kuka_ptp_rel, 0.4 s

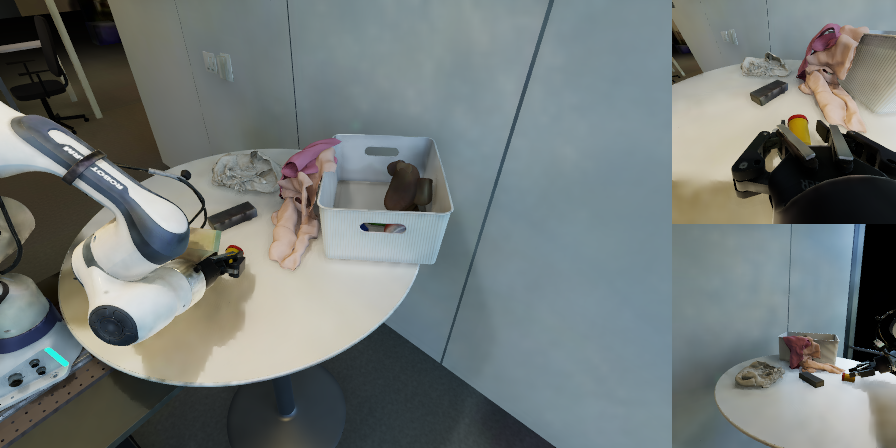R joints -56 -6 -8 -149 72 109 38, 370 -250 46, 79 44 -43, 48 -88 -1, 58. Camera 65 -838 612, 60 51 -62, 65 -76 0

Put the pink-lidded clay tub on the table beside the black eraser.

PTP_REL {A1 0.86, A2 -8.04, A3 4.67, A4 7.63, A5 -8.74, A6 2.90, A7 24.88}
GRIP(58.5)
